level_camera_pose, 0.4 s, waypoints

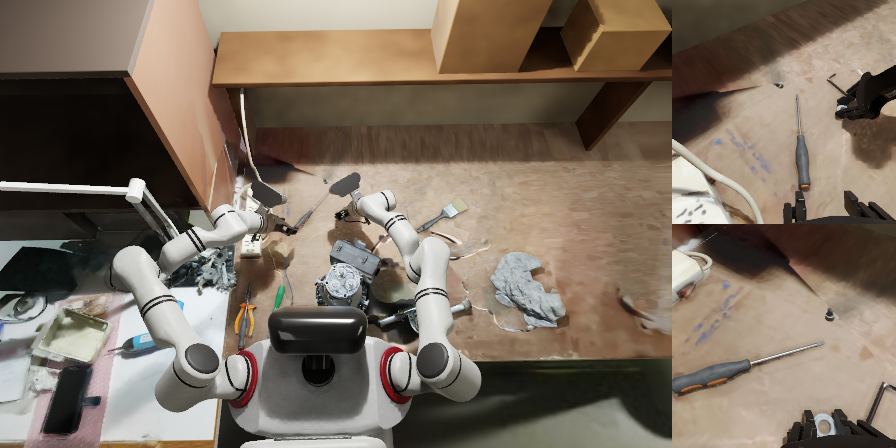R 15 1187 663, -30 86 41, 81 0 59, 24. L -155 1102 569, 31 86 41, 80 0 -60, 45. Camera 1204, -1 89 46, 100 1 0
R504797416470586541581500559024 L461775392531586541580500440045

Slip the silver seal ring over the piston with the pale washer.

R505784413470586541581500559000
